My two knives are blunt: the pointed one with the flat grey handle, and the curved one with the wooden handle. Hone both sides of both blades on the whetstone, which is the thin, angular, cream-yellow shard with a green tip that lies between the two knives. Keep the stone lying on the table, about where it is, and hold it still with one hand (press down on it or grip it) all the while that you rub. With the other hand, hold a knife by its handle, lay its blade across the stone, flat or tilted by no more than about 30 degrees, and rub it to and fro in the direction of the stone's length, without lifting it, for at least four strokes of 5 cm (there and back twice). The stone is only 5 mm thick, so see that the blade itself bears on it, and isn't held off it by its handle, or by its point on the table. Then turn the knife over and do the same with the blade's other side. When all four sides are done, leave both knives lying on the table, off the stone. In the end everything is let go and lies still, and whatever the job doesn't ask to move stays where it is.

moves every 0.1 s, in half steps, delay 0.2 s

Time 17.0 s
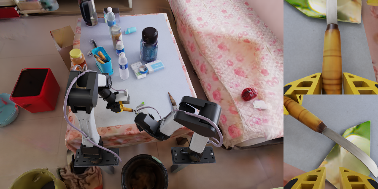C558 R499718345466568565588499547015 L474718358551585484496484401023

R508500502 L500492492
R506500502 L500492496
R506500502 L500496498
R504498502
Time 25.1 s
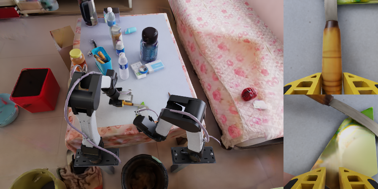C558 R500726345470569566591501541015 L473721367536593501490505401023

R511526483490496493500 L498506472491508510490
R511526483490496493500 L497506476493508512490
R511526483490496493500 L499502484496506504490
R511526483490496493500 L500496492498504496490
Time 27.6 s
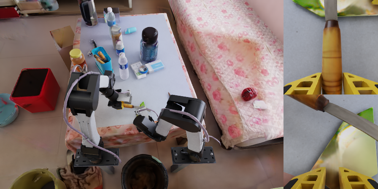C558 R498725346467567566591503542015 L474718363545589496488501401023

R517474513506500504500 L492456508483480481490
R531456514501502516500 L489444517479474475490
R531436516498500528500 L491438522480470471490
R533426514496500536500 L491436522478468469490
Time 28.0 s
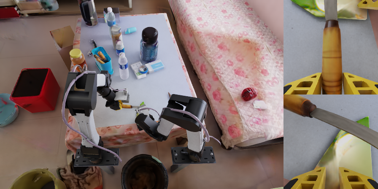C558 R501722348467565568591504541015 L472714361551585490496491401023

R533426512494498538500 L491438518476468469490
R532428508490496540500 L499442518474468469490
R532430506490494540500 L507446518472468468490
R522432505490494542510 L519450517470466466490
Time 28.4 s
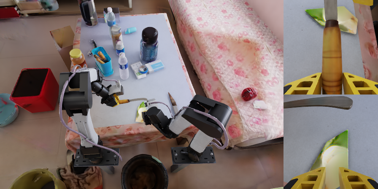C558 R510710353459560569591522536015 L469703362565575489510477403023

R514434505490492542510 L529452518468466466490
R504438506488492543514 L535454516466464466490
R500438506488492543509 L537450516464464466490
R494438508488492543512 L537448514462464466490
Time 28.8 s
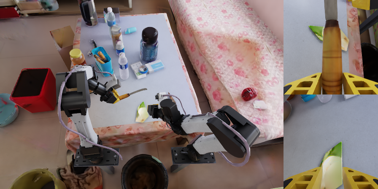C558 R515701356451554568587539531026 L471696362576564491519465408023

R491430514490494545509 L537442514462464466490
R487420521494494546512 L537440512462464464490
R487412525496494546508 L540436508462464464490
R489410525496494546512 L542436502462466464490
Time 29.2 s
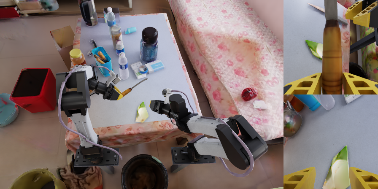C558 R518695358443550565578557525042 L476689363586551496527447420023

R491410524494496546509 L542436500458466464490
R491412524494496546508 L546440499454468461490
R493412524494496546500 L548444495450468461490
R491420524496496546500 L553452491442470459490
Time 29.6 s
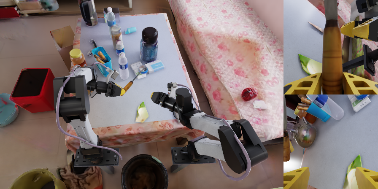C558 R519684364434539564563576519058 L481679366593535510532434432023

R487428523496496546500 L555460483430470456490
R483444523492496544500 L559472477416472453490
R485458523488498541500 L561484477410472453490
R485458525488498541500 L563486479407470451490
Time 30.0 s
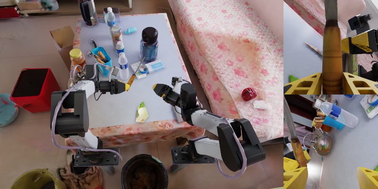C558 R519675368428525565545588515060 L487672368595519523530429436023

R486460527488500541500 L565488484405466449490
R486460527488500541500 L562490493405462451490
R489464523488500537500 L554496503408460453490
R493470520490500530500 L537504516418462461490
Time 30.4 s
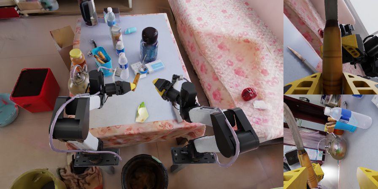C558 R517671372426513565526596510060 L496667364596506527519415451023

R493470518495500526500 L522512529431464472490
R495470516497498522500 L516508533451468479490
R495472516497498520500 L514502529467470482490
R495472516499500518500 L513500525475474485490
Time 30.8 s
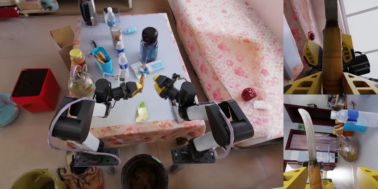C558 R516669375425507566512599504060 L502667362593502536508402483023

R493474512501498514500 L511502521479476487490
R495476512501500514500 L511502521481478487490
R495474514501500514500 L513500519483478487490
R495476512503500510500 L509502519484482491490
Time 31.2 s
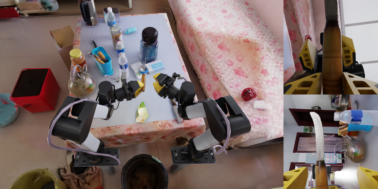C558 R516668376425503566505600501060 L504666363591500542504400491023

R497478510504500506500 L503506518488484493490
R498478508506500502500 L499504516492488496490
R498478508508500502500 L501506512494490498490
R498478506508500502500 L501506510494492498490
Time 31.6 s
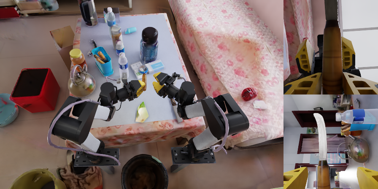C558 R516668377425502566501600499060 L505665364588498547501400495023

R498480506508500500500 L501506510494492498490
R498484506506500500500 L501506510494492498490
R498488504 L502506508496494500490
R500492500 L500506504
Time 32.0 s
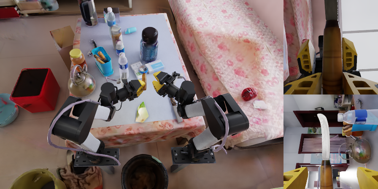C558 R516666378425500566500600500060 L505665365587498549500400497023

R500496500 L500506502
L500506500
L502506500
L502506500
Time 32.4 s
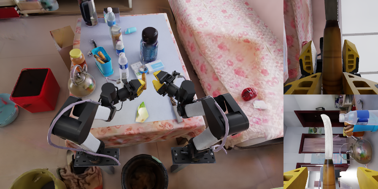C558 R516666378425500566500600501060 L505665366586498551500400497023

L502504500
hold
hold
hold
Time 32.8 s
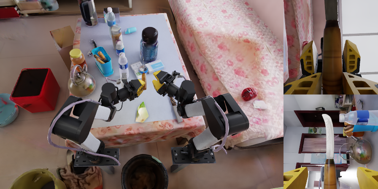C558 R516666378425500566500600501060 L505666366586499551500400498023

hold
R488496497
R478496495
R460496492
R456498492
R462500496500504500500
R470506500
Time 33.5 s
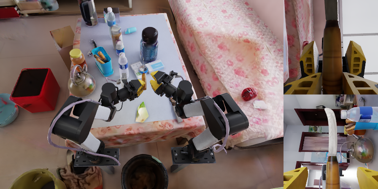C558 R510664376424498565500600503060 L505666366586499551500400498023

R476510505
R478512505
R480516505
R484518505
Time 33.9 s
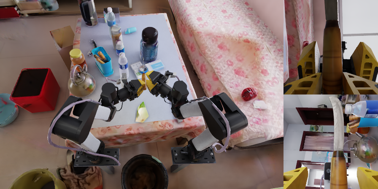C558 R506663376424497566500600504060 L505666366586499551500400498023

R484518505
R482518503
R480516501
R486518503
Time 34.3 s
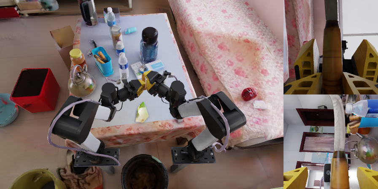C558 R503663376425497566500600504060 L505666366586499551500400498023

R492518504
R496520504
R494520502
R494520500
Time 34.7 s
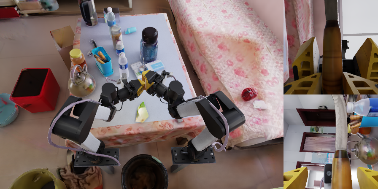C558 R502663376425497567499600504060 L505666366586499551500400498023

R494518500
R496514500
R498510500
R500506500
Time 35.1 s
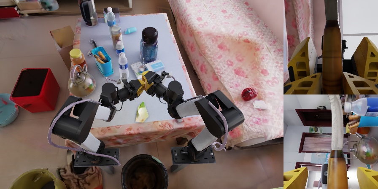C558 R501664376425498567500600503060 L505666366586499551500400498023

R500504500
hold
hold
R500502500500500500460
R500502500500500500460
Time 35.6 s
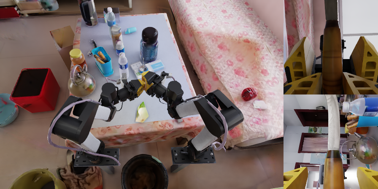C558 R501665376426499567501600502060 L505666366586499551500400498023

R500502500500500500461
R500498498502498500478
R500498498502498500479
R500498498502498500479
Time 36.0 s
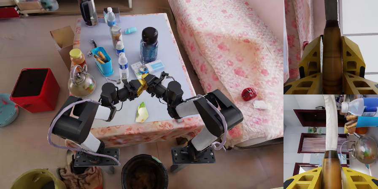C558 R501665377426499567501600502021 L505666366586499551500400498023

hold
L500500500500500500530
L500500500500500500530
L500500500500500500522
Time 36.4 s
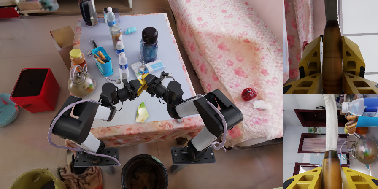C558 R501665377426499567501600502021 L505666366586499551500400498029

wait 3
R504502498 L492500500
R510502499 L484500499
R520502497 L468502496
R532504498502496498490 L452504493502502504500
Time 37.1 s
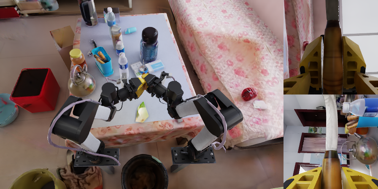C558 R501665377425499566501600503021 L505666366586499551500400498052

R536512492506488492490 L451516485507504512500
R535516486513480487490 L457526472513508523500
R527524477519470481490 L468540460520510533500
R521534473521464475490 L474544457526512539500
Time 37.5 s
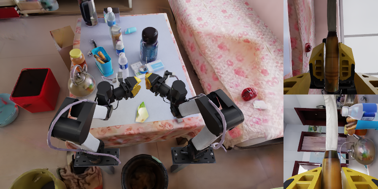C558 R508665378424498564503600506021 L499668367586503551505400497052

R518544471522460471490 L476544457534512542500
R516540469524458471490 L476542459538512544500
R516534469527456473490 L474546459538512544500
R517522475531456474490 L474546461540512544500
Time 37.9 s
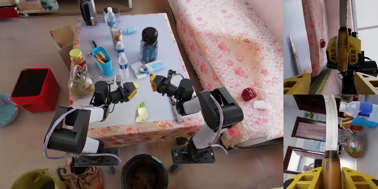C558 R513671376414503552514598517021 L496675362587517547525404489052

R517516477533456476490 L474546463540512544500
R519512479539456476490 L474548465540512544500
R519510479543454476490 L476548467540510546495
R521508479547454479490 L478552471538508546495
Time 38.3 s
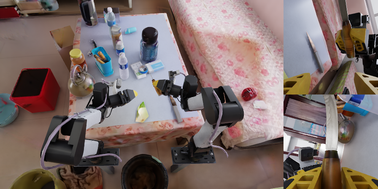C558 R517678373407513534522594526021 L493681357585529544543414473052

R523498483559454481490 L487556475535506548491
R523490489569454482490 L497560478533506548493
R522494497579454484490 L507564476531506548490
R524506501581452484490 L509566478529504548493
